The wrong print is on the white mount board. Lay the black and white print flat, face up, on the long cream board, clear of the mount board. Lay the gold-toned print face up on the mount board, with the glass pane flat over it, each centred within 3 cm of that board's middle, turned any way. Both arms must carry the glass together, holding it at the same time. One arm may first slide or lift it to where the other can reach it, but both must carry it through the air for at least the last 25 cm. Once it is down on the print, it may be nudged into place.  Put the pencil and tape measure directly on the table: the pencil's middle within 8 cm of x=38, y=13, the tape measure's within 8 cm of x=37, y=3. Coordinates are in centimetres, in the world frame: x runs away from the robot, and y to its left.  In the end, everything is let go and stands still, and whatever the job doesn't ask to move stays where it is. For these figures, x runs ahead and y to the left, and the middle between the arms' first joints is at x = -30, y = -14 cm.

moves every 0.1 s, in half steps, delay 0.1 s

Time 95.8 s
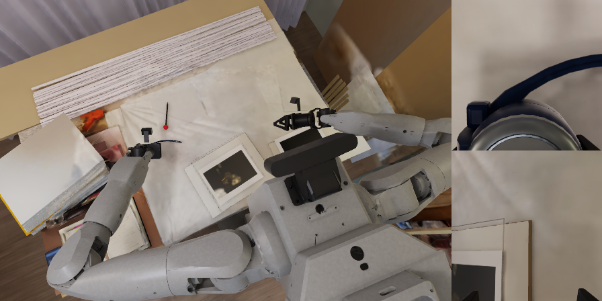C575 R560775359422561514561570538053e695702311 L418794334498593536600500503055e401694219

L538502559
L535502556
L534502560
L530500559
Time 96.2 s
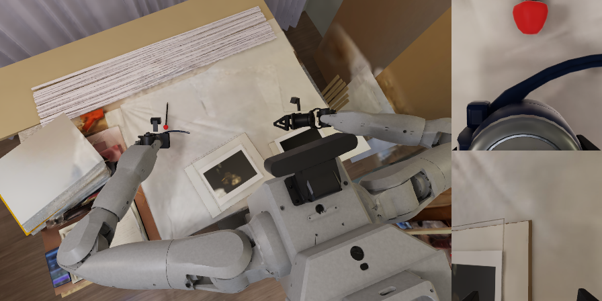C575 R560775359422561514561570538053e695702311 L426794345500593537600499502055e403700229

L539498565
L541498565
L538500561
L537500564
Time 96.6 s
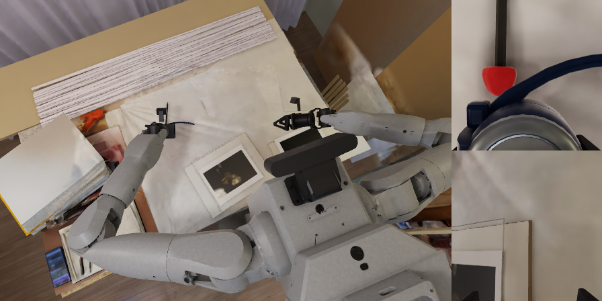C575 R560775359422561514561570538053e695702311 L433794357500593537600499503055e405705240

L539500565e515508568
L534500560e514502564
L538492567
L535490572
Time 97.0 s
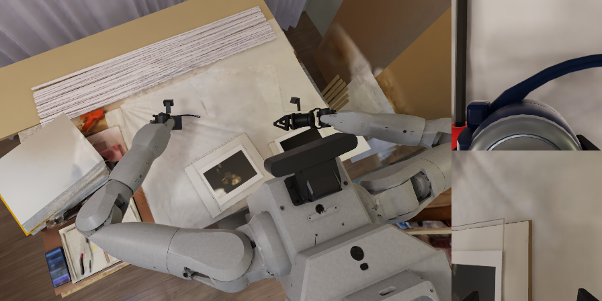C575 R560775359422561514561570538053e695702311 L439795368500593536600499503055e408707251

L534498562
L540506559
L535510556e524500562
L529508547e518494555
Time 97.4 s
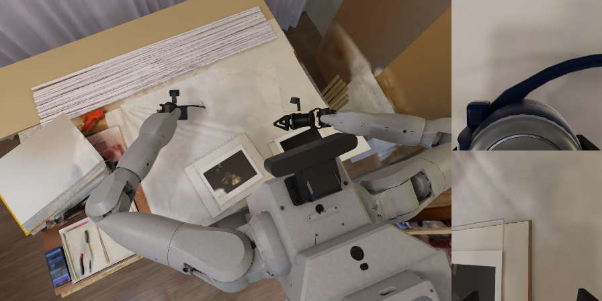C575 R560775359422561514561570538053e695702311 L445795379500593537600499503055e412710262

L519508541
L509514531
L504528518
L503524505
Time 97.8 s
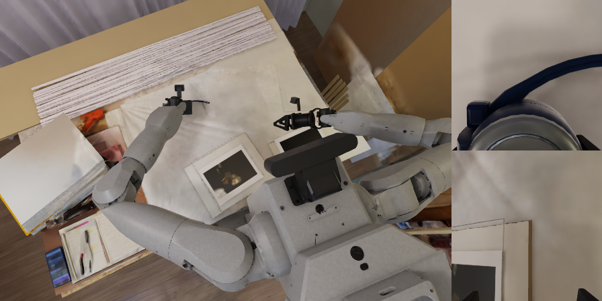C575 R560775359422561514561570538053e695702311 L449797386500593537600499502055e415710269

L502522502
L502522502
L507522503
L505520503
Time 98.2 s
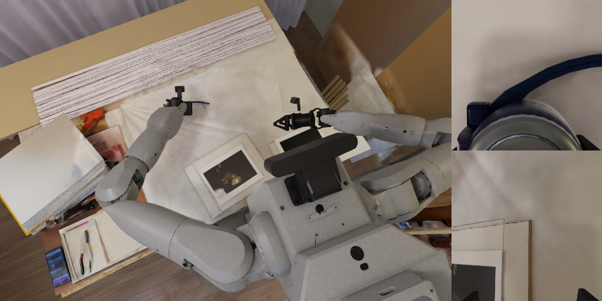C575 R560775359422561514561570538053e695702311 L449801386500593537600499503055e417712271

L502520502
L500520498
L502516498
L502510500500500500528
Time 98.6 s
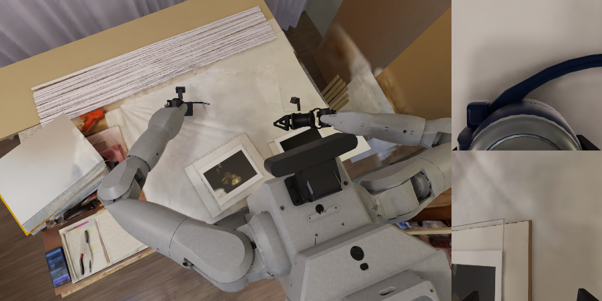C575 R560775359422561514561570538053e695702311 L449804387500593537600499503055e418713271

L502506500500500500528
L502508500500500500526
L500508498500500500506
L500508498
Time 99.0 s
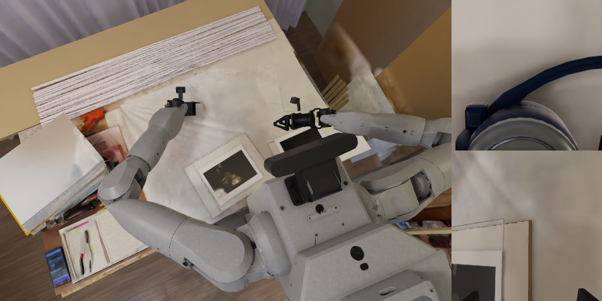C575 R560775359422561514561570538053e695702311 L450804387500593537600499503081e418713271

L500508498
L500508498
L502506498
L501508496
L501508496
L501508496
L501506496
L500506498
L500506498
L500506498
L502506498
L502506498
L502504498
L502504498
L500504498
L502504498
L502504498
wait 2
L500466498
L500430498
L497408476508496500500
L482402463519492504500
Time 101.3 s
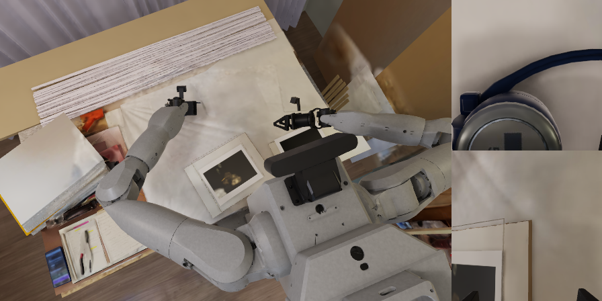C575 R560775359422561514561570538053e695702311 L451797386500593538600499503081e416711269

L476418421526486505505
L475434397528482504505
L480434384531482501506e454470357
L481424379533482503500e461464351
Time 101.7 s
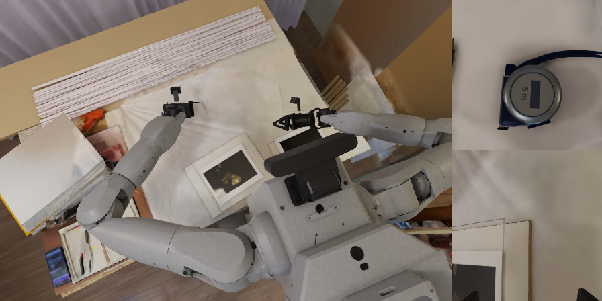C575 R560775359422561514561570538053e695702311 L449780376494584554599500511086e407705253

L481444414523486503500e475472395
L484470446513492501500e486482438
L491496477
L498504498
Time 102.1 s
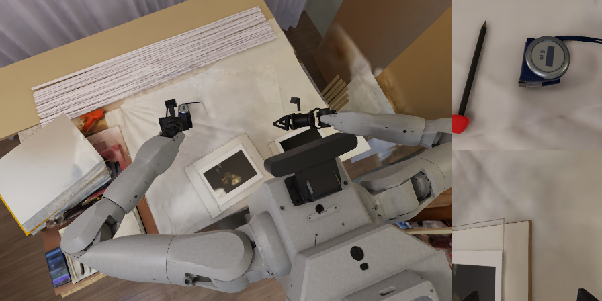C575 R560775359422561514561570538053e695702311 L446771363489577563598499518088e403701237

hold
hold
hold
hold
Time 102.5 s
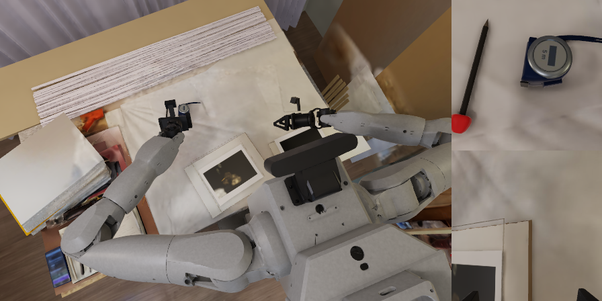C575 R560775359422561514561570538053e695702311 L446772363489577563598499518088e403701236

hold
hold
hold
hold
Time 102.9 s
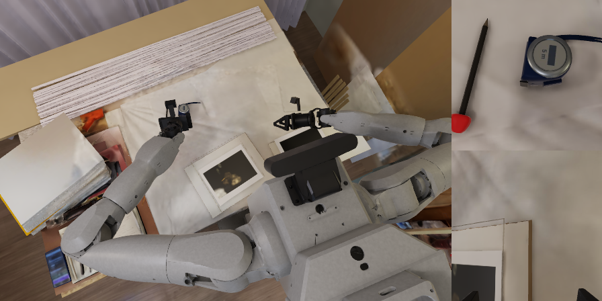C575 R560775359422561514561570538053e695702311 L446772363489577563598499518088e403701236

hold
hold
hold
hold
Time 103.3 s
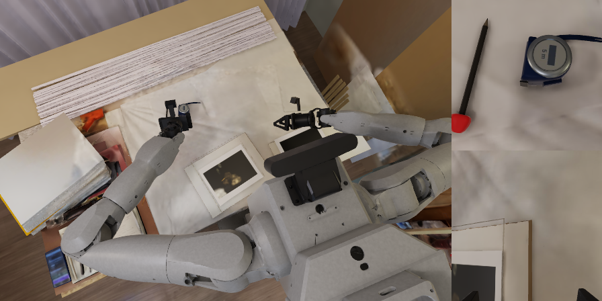C575 R560775359422561514561570538053e695702311 L446772363489577563598499518088e403701236

hold
hold
hold
hold
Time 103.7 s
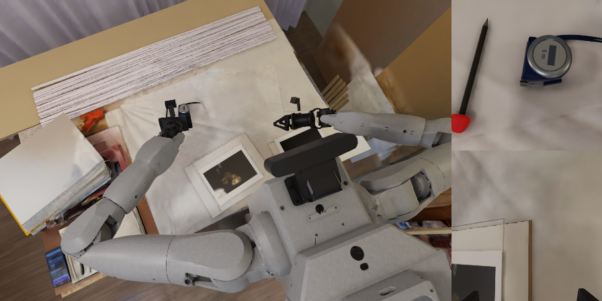C575 R560775359422561514561570538053e695702311 L446772363489577563598499518088e403701236

done
